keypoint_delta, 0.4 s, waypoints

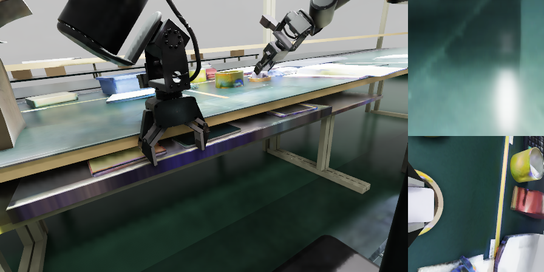R 230 85 942, -44 71 54, 78 0 63, 44. L -67 188 391, 0 100 0, 86 0 50, 94. Camera 126, -3 35 94, 100 9 0

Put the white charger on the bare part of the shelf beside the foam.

R499475502513498513484498489 L500500500496500498504500502
